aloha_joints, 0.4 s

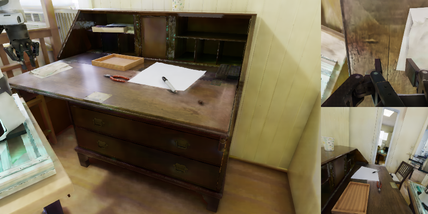R joints -10 -29 85 -157 49 143 97, 158 340 50, 1 -2 -100, 90 43 0, 35. Camera 42 -672 302, 58 67 -47, 76 -65 1
[-0.176, -0.504, 1.487, -2.739, 0.856, 2.502, 1.694, 0.41]

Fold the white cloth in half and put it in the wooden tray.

[-0.231, -0.478, 1.535, -2.715, 0.865, 2.516, 1.704, 0.41]
